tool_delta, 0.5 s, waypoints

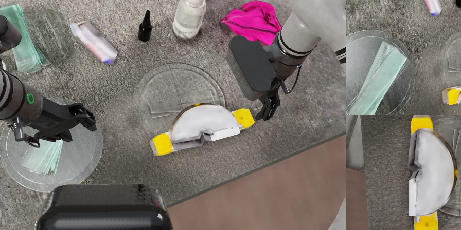R 273 763 392, 0 100 0, -37 0 93, 62. L -54 697 281, 44 88 15, 84 -47 27, 39. Camera 864, 13 90 41, 99 -15 0

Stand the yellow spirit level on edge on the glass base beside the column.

R498498569500500499500 L500500500500500500499
